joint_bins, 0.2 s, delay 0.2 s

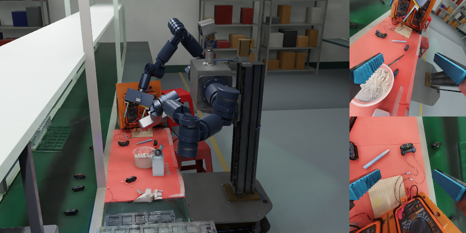R joints 49 114 88 105 84 31 -139, 484 -138 129, 33 33 -89, 94 -18 28, 92. L joints -11 35 8 -130 -116 35 0, 365 152 195, 2 -81 -58, -90 -27 35, 91. Torso joints 429. Base. Camera 403 1809 844, -8 -94 -34, -100 8 0

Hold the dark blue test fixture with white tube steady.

128 128 128 128 128 128 128 254 128 128 128 128 128 128 128 254 128 136 128 128
